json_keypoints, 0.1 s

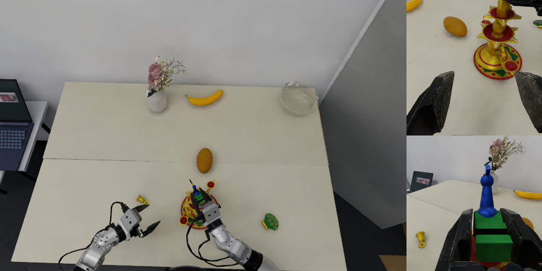R 333 4 177, 85 53 1, 53 -85 -1, 26. L 263 150 156, 58 -69 -42, -77 -64 0, 61. Camera 72 -42 1107, 46 3 -89, 3 -100 -2
{"right": {"points": [231.4, -59.7, 175.4, 321.2, 23.0, 176.9, 345.4, -15.9, 176.4]}, "left": {"points": [193.3, 233.6, 206.2, 232.2, 124.1, 155.5, 294.6, 176.4, 155.9]}}

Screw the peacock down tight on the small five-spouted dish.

{"right": {"points": [219.6, -40.1, 173.7, 328.6, 10.9, 173.8, 335.6, -7.8, 173.7]}, "left": {"points": [193.2, 233.4, 206.2, 232.1, 123.8, 155.7, 294.8, 176.5, 156.1]}}
